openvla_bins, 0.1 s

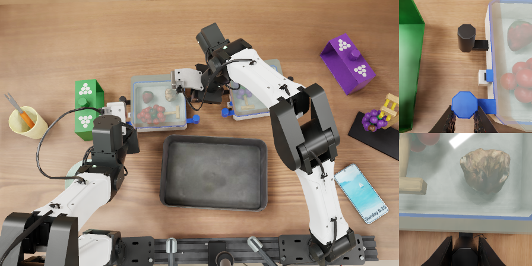R -14 -101 938, -45 31 84, -8 -95 31, 18. L -205 -16 892, -6 -46 89, 100 -7 3, 18. Camera 902, -1 -30 -95

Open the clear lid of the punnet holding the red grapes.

128 128 128 128 128 128 34 128 127 127 126 129 128 35
